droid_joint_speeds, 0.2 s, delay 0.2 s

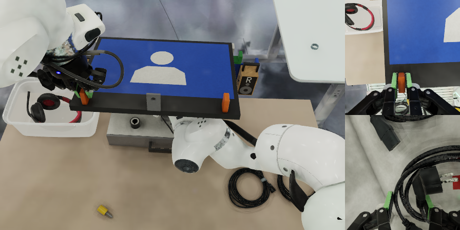R joints -7 32 42 -107 -133 129 55, 737 -97 156, 97 -4 -23, 21 -25 95, 51. L joints -26 -8 -4 -83 5 86 -25, 468 160 464, 21 -1 -98, -4 -100 0, 13. Camera 24 -54 1009, 58 2 -82, 3 -100 0

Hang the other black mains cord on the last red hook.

[0.00, 0.02, -0.01, -0.01, -0.03, -0.02, 0.02, 0.87, 0.00, 0.00, 0.00, 0.00, 0.00, 0.00, 0.00, 1.00]
